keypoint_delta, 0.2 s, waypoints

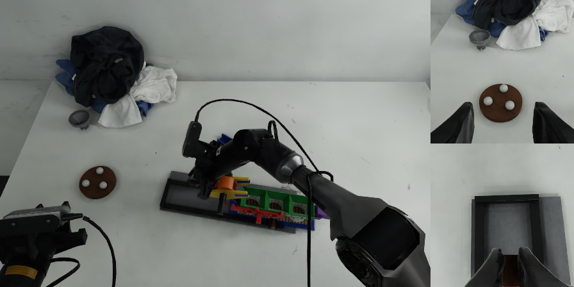R -53 645 351, -55 83 12, 18 -1 98, 8. L -294 518 213, -13 40 91, 99 4 13, 38. Camera 774, 0 82 57, 100 0 0

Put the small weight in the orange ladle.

R506500501500500494501500503 L500499500504500500495500499
